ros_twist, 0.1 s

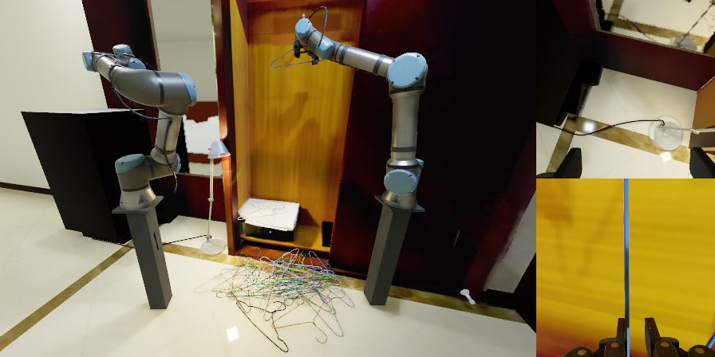R 456 -277 1366, 87 -43 -25, 28 1 96, 18. L 380 710 1082, 49 0 -87, 1 -100 0, 88. Camera -946 46 1149, 93 -3 -35, -3 -100 1

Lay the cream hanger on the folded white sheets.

right_twist: {linear: {x: -0.102, y: 0.049, z: 0.037}, angular: {x: 0.00, y: 0.00, z: 0.00}}
right_gripper: {position: 0.017}
left_twist: {linear: {x: 0.000, y: 0.000, z: 0.000}, angular: {x: 0.00, y: 0.00, z: 0.00}}
left_gripper: {position: 0.088}
